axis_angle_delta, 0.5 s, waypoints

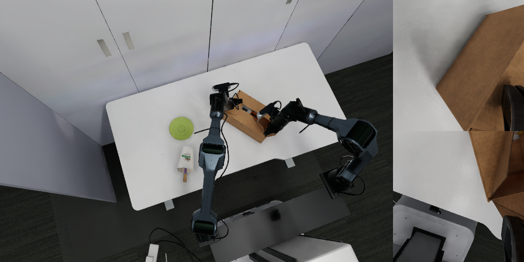R 289 -118 199, -2 13 -99, 36 -93 -12, 0. L 482 -6 127, 10 -40 -91, -23 -90 37, 0. Camera 48 321 1455, 26 -9 -96, -32 -95 0

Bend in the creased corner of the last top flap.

right position: -2.3 -0.8 0.0; rotation: -0.16 0.03 0.99 25.0
left position: 0.1 0.3 -0.8; rotation: 0.84 0.19 0.50 0.9
